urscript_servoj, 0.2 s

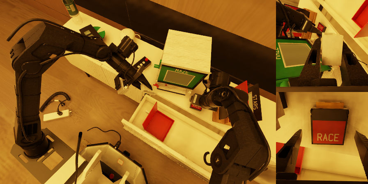R joints 19 134 -141 58 -9 3, 504 -183 309, 21 4 -98, 21 -98 1, 76. L joints -24 104 -84 16 -47 126, 384 50 437, -1 -90 -44, -41 40 -82, 22. Camera 183 -33 919, 32 21 -92, 54 -84 0
servoj([0.3250, 2.3341, -2.4570, 1.0061, -0.1548, 0.0564]) # right
rq_move(63) # right
servoj([-0.4161, 1.8213, -1.4657, 0.2858, -0.8251, 2.1953]) # left
rq_move(199) # left

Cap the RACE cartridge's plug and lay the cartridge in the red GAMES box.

servoj([0.3218, 2.3596, -2.4283, 0.9622, -0.1547, 0.0548]) # right
servoj([-0.4459, 1.8903, -1.3914, 0.1450, -0.8472, 2.2532]) # left
rq_move(255) # left
